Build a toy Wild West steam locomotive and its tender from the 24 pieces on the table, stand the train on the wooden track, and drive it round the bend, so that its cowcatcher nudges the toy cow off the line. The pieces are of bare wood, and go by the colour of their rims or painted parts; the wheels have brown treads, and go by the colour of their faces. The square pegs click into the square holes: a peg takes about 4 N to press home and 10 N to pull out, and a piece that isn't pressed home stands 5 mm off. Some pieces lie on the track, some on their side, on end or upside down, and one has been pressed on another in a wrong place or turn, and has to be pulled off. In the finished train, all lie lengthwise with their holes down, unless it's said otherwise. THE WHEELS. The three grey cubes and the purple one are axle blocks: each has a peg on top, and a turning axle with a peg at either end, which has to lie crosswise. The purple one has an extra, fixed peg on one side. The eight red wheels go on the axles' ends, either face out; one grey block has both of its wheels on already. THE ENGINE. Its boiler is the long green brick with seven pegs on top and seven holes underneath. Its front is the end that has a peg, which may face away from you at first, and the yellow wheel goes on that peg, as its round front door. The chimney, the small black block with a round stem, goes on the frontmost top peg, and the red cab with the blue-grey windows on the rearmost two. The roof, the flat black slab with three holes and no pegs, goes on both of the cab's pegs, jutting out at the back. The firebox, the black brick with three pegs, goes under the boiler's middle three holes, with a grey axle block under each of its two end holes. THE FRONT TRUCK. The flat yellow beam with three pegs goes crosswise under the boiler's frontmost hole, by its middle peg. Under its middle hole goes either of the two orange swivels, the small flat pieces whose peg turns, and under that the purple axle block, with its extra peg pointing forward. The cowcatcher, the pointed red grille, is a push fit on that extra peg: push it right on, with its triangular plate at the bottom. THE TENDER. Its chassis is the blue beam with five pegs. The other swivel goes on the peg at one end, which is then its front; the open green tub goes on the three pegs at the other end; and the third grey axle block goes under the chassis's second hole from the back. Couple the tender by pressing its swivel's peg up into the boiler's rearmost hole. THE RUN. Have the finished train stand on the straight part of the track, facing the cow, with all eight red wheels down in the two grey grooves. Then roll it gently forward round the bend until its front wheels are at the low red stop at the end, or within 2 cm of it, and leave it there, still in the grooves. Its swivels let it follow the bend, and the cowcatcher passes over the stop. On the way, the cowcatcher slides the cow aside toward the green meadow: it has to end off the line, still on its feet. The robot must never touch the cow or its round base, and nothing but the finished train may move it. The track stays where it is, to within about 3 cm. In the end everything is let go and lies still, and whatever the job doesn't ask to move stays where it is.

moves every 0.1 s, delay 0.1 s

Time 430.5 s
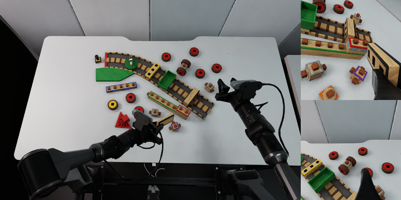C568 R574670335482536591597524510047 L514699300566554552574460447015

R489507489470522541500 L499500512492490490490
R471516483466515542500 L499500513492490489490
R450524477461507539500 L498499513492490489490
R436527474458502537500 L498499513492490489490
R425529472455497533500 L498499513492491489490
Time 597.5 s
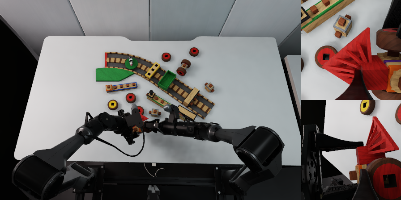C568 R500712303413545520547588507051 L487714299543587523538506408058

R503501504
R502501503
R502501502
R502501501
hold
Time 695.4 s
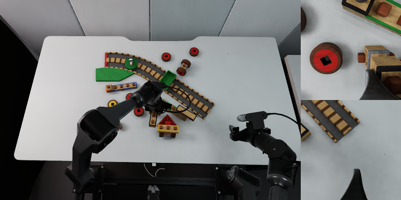C568 R590698299488583555599504515065 L509725324497600499599503488031

hold
hold
hold
L502500501
hold
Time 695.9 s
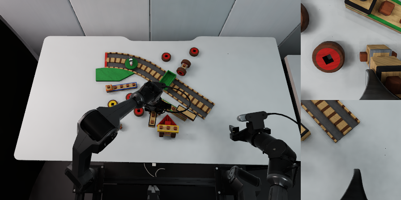C568 R590698299488583555599504515065 L509725324495600499599504488031

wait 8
L500500500500500499490
L501501500500500498490
L501502500
L500503499
L500504499
L500504499
L500503500
L500504499
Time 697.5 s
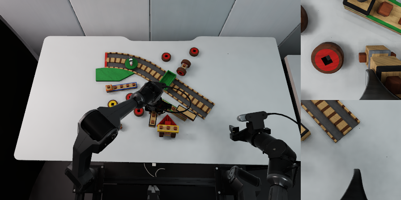C568 R590698299488583555599504515065 L509725324495600499599504487031

L500504499
L500504499
L501502501
L502502502
L502502502
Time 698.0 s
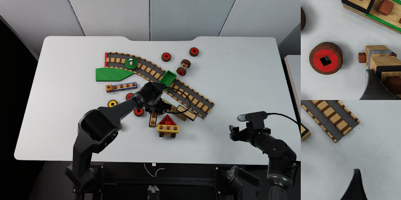C568 R590698299488583555599504515065 L510726324496600499599504487031

L502503502
L502502502
L502502502
L502502502
L502502502
L501502501
hold
L501498501
L501497500
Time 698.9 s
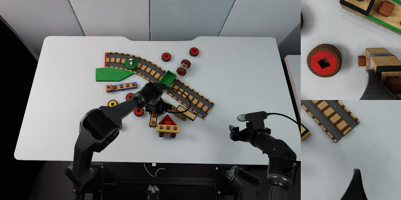C568 R590698299488583555599504515065 L510727324496600498599504487031

L501498500
L501498500
L500498501
L500498501
L500498500
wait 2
L500501500
L500504500
L498510498499499501490
L495515495497499502490
L492520492496500504490
L490523489495500505490
L490522490495500505490
L490520490495500505490
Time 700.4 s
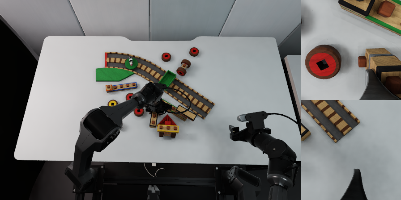C568 R590698299488583555599504515065 L510728324496600498599503487031

L494510495498500502490
L499502499500500500490
L499501500
L500500500501500499490
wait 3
L498501499
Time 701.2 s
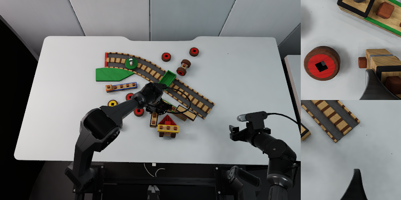C568 R590698299488583555599504515065 L510729325497600499599503487031

L499501499
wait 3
L498496498499501501490
L497492496498503502490
L495481499499505500490
L493472502500506498490
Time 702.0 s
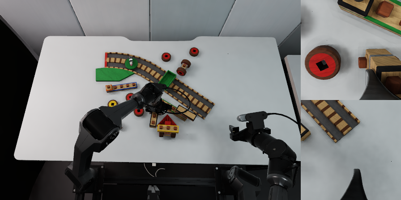C568 R590698299488583555599504515065 L510727324497600499599503485031

L465475504501518499490
L438483503501530500490
L419495497501538502490
L416502492501541503490
L438508491501532502490
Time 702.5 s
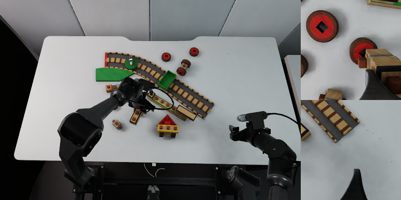C568 R590698299488583555599504515065 L489720323498600500589502455031

L459512491501522501490
L480513494500511500490
L492512497499505500490
L498507499
L499505500
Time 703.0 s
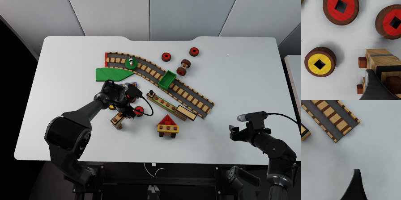C568 R590698299488583555599504515065 L474723320497600502575503434031

L499505499
L499504498
L499504498
L499505498
L499504499
L499503499
hold
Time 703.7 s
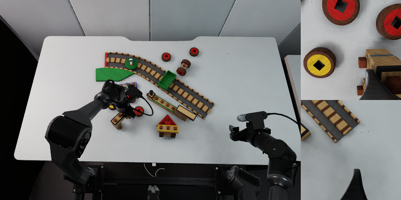C568 R590698299488583555599504515065 L474724320497600500575503434031

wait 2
L500501500501499500490
L500502500
L500503500
L500502501
hold
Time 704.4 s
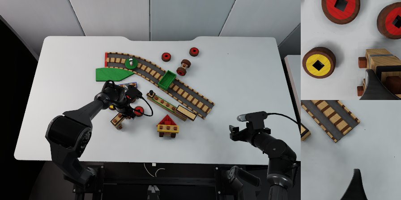C568 R590698299488583555599504515065 L474725320497600501575503434031

L500501501
L500502500500500501490
hold
L501501500
L501501500
L500501501
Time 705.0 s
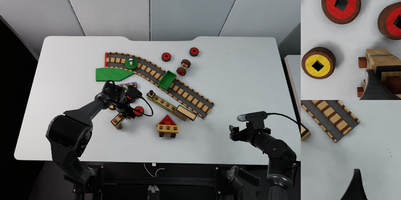C568 R590698299488583555599504515065 L474726320497600500576503435031

L500502501
L500502500
L500503500
L500502500
hold
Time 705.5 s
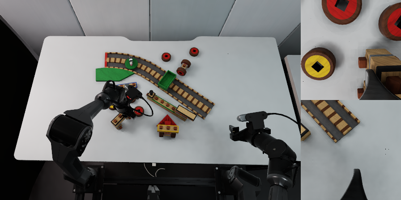C568 R590698299488583555599504515065 L474727320497600500576503435031

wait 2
L500503500
L500506500
L500508500
L501510500
L501511501501500499490
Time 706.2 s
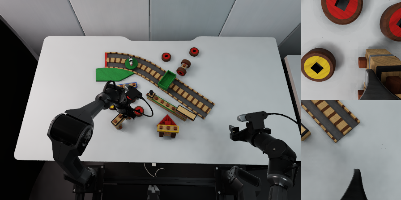C568 R590698299488583555599504515065 L474728320496600501576503435031

L501512501
L501509501
L501508501
L500504501
L500501500
L500500500
L500500500
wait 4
R499497504501499500500 L499497498499500501490
R498494508502497501500 L498494496497500501490
R497486522503494502500 L500483499499498500490
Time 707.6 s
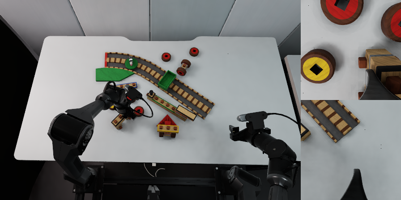C568 R590698299488582555599505515065 L474729320497600501576503435031

R498479534504492503500 L503473504501497498490
R498473555505489504500 L520463502506488489490
R497470570507486505500 L535458500510479480490
R495474582508484505500 L543459496510471473490
R495480587509484505500 L545461496509468471490
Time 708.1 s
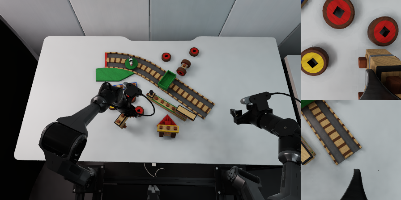C568 R591688321473578557594510531065 L481717319512599509586494450031

R493490589510485505500 L540465498507466470490
R491496590510486505500 L536466500505464470490
R488506588511488504500 L528470503503463471490
R486513587511488504500 L522471505501462471490
R483522584511489504500 L513474507499462472490
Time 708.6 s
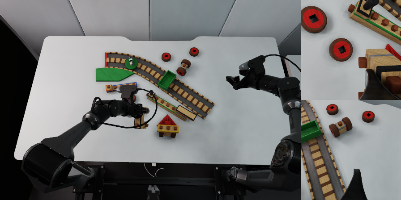C568 R589689358456568559586511551065 L494705319540588527592460494031

R481528582510490504500 L507476508498461472490
R478537576510491503500 L498481509497461474490
R476543572510491503500 L492484509496460475490
R474550565510493503500 L484491509495459477490
R471555560510494503500 L479495508494459478490
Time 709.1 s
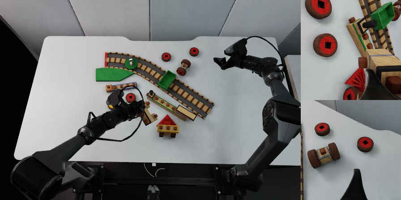C568 R583707390446557561578507562065 L491700323546576547563435543031

R468558551507495502500 L472504506492459481490
R466558545505496502500 L468511505491459484490
R470545534503497501500 L472512502493467488490
R474531525 L478510500495475492490
R482515516 L488506500497485495490
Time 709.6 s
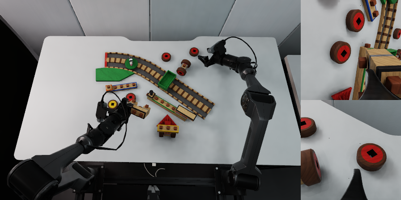C568 R571730408441552561574505567065 L477705325531575559520434572031

R489506511 L495502500498491497490
R494502506 L499500501499496498490
R497501503 L502499501
R497501501 L503498501
R497501501 L503498501
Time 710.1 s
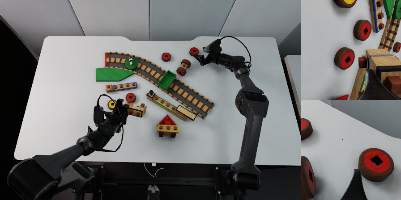C568 R569731410441552562574505567065 L475706325528575560513435575031

R497501501 L503498501
R497502501 L503498502
R497501500 L503498502
L503498501
L503498501
L502498502
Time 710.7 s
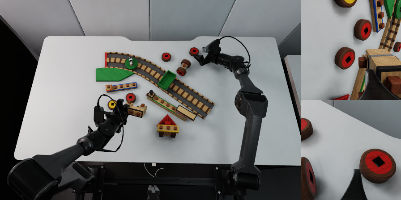C568 R569732410441552562574504567065 L475706325528575560513436575031

L501498502
L501498501
hold
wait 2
R497504502
R494507503499499500500
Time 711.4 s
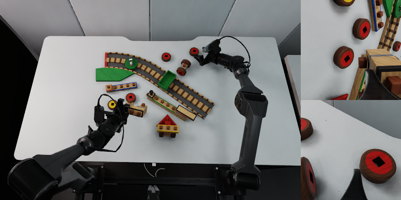C568 R569732410441552562574504567065 L475706325528575560513435575031

R491509508
R489510511
R488509511
R487507509
R489505506
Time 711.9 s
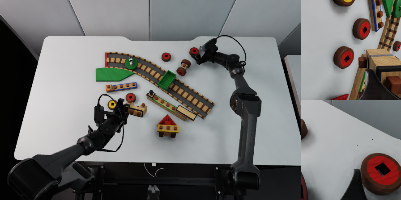C568 R565736415441552562574504567065 L475706325528575560513435575031

R491503504500499501500
R494502502
R496501501
R497501500500499500471
R498500499500499500471
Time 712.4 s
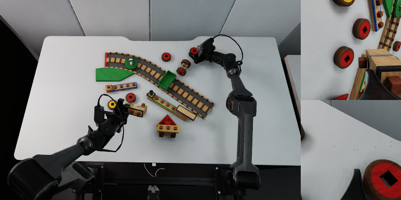C568 R563737417441552562574504567052 L475706325528575560513435575031

R498500499500499500484
R498500499500499500486
R498500499500499500486
R498500499500499500486
R498500499
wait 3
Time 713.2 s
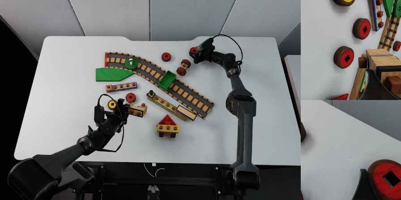C568 R563737416441552562574504567051 L476706325528575560513435575031

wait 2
R500497499 L499501500
R500495498498500500490 L499501499
R500480498 L498502497499500501490
R500464499 L497503496
R478455490495500504490 L495505495
R455452481491499507490 L494506495498499501490
R434461468486498509490 L494508493498499502490
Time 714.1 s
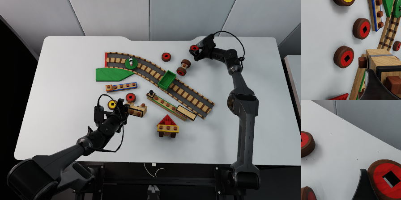C568 R558726414439554558573510567051 L475706325528575560513435575031

R424470459483497510490 L493509492497499502490
R425478450482497509490 L491510491497499502490
R430480446481498508490 L491509491497499502490
R436481442481499507490 L491509491498499502490
R439480439481500506490 L492510491498499502490
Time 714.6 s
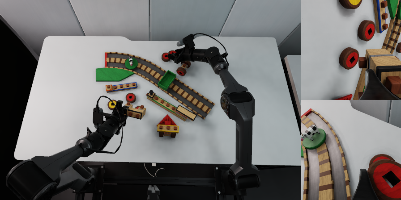C568 R525717395429558539566537565051 L474708323527577558513437577031

R444482435481500504490 L491510491497499502490
R448483432481500503490 L491509492498499503490
R455485428481500502490 L492508492498499503490
R460487426481500502490 L491508492498499502490
R466489423481501501490 L490508493498499503490
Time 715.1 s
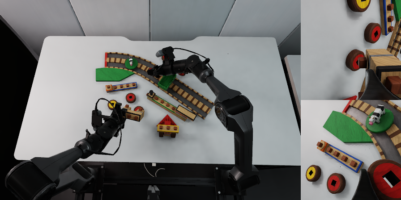C568 R501711365425563518562558553051 L472710321526578557513439578031

R469490421481501500490 L491508493498499503490
R475491422484501499490 L492508493498499503490
R480492424486501499490 L491508493498498502490
R488502441491501499490 L491507493498498502490
R494511458495502499490 L491507494499499502490
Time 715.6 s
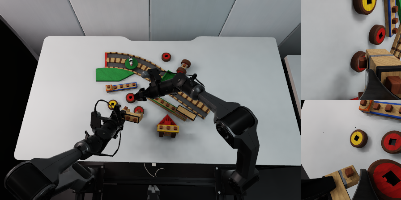C568 R488709331425566500561568540051 L471711319525579556513440579031

R499512477 L492506495
R502508490 L493505495
R502501498 L494504496
R502498502 L495504497
R501497502 L495504497
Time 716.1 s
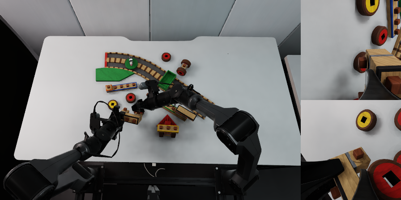C568 R488713325426567501562569538051 L470712318525579555514441579031

R501497502 L495504497
R502497502 L495503498
R502497502 L497502500
R501498502 L498501500
hold
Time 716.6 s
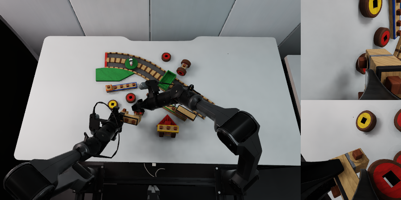C568 R488713326426567502562568538051 L469712318524580555514441579031

hold
hold
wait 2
R501500498
R501500496
R501501496
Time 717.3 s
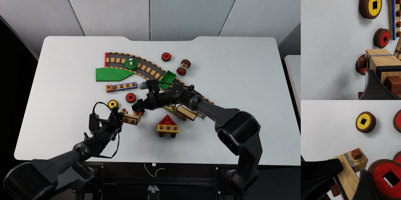C568 R488713325426567502563568538051 L469713318523580555514441579031

R499502496
R499502496
R499502497
R499501498
R499501498
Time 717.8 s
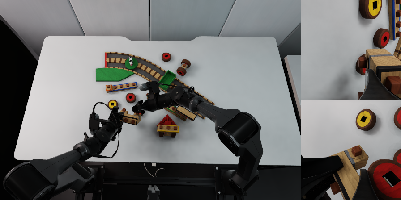C568 R488713324426567502563568538051 L469713318523580555514441579031

R499501498
R499501498
R499501498
R499501498
R499501498
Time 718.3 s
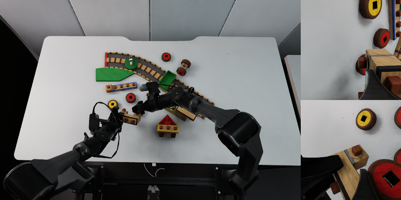C568 R488714324426567503563568538051 L469713318523580555514441579031

R499501498
R499502498
R499503497
R499503498
R500502498
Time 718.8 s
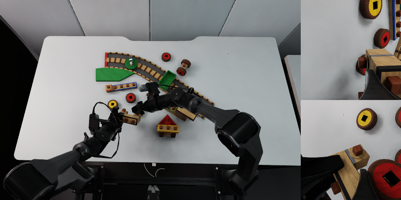C568 R488714323426567503562568538051 L469713318523580555514441580031

R500502498
R500502498
R500502499
hold
hold
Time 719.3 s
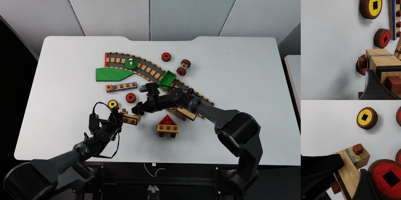C568 R488714323426567503563568538051 L469713318523580555514441580031

R500503497500499500490 L500499501
R500505494
R500511482497495498490 L498493507502496499490
R500516471494491497490 L496487513504493498490
R501519461491488496490 L494481518507490497490
R502523450489484495490 L492475523509487496490
